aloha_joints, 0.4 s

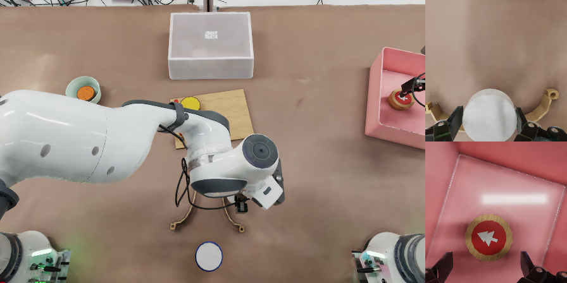R joints -33 14 13 -137 -3 158 -19, 507 -690 81, 12 1 -99, 6 -100 0, 84. L joints -58 37 -18 -103 14 136 7, 177 -87 52, -2 2 -100, -100 1 2, 66. Camera 19 -15 867, 37 1 -93, 0 -100 0
[-1.010, 0.649, -0.315, -1.799, 0.240, 2.378, 0.128, 0.78, -0.579, 0.247, 0.231, -2.390, -0.059, 2.756, -0.332, 0.99]

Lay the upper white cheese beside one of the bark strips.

[-1.032, 0.662, -0.298, -1.787, 0.254, 2.385, 0.105, 0.78, -0.579, 0.247, 0.231, -2.390, -0.059, 2.756, -0.332, 1.00]
